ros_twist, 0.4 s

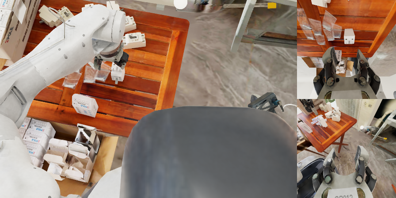R 388 -149 169, 64 65 -41, 69 -72 -6, 62. L 456 246 120, 2 1 -100, 5 -100 0, 63. Camera 31 43 1138, 31 7 -95, 21 -98 0

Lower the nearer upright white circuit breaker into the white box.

right_twist: {linear: {x: -0.010, y: 0.013, z: -0.006}, angular: {x: 0.02, y: 0.00, z: 0.09}}
right_gripper: {position: 0.062}
left_twist: {linear: {x: 0.023, y: -0.013, z: -0.014}, angular: {x: -0.01, y: 0.01, z: 0.00}}
left_gripper: {position: 0.062}
